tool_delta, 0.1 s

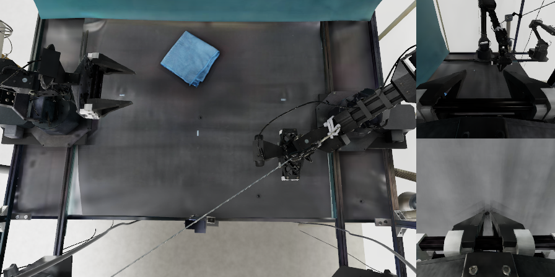R 240 913 137, 0 100 0, 1 0 100, 7. L -190 631 266, 100 1 -3, -3 -1 -100, 69. Camera 925, 0 98 22, 100 0 0

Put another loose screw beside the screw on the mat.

R498502486500499500498 L500500500
